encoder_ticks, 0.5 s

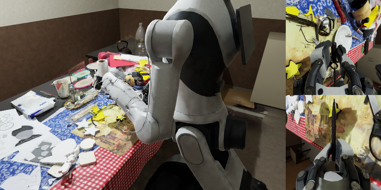R joints -88 -54 46 -129 -29 40 41, 249 11 98, 34 62 -71, 15 -78 -61, 9. L joints 85 -75 -68 -112 32 22 -56, 381 28 119, 42 -65 -63, -7 -71 70, 10. Camera -258 823 659, 46 -75 -48, -85 -52 0
1049,1432,2566,575,1717,2504,2518,9,3013,1198,1270,773,2415,2293,1415,10

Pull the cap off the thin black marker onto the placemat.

1158,1423,2471,594,1620,2574,2629,0,3018,1261,1294,717,2486,2378,1354,0
